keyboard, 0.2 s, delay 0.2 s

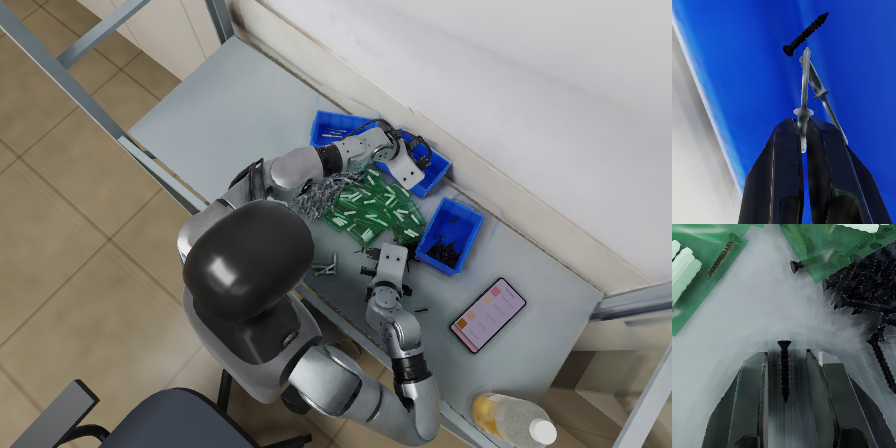R 113 870 190, 16 71 69, 97 0 -23, 16. L 167 851 439, 53 80 30, -70 61 -38, 4. Camera 881, 0 95 30, 100 0 0

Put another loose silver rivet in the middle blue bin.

R> x16 L> z13
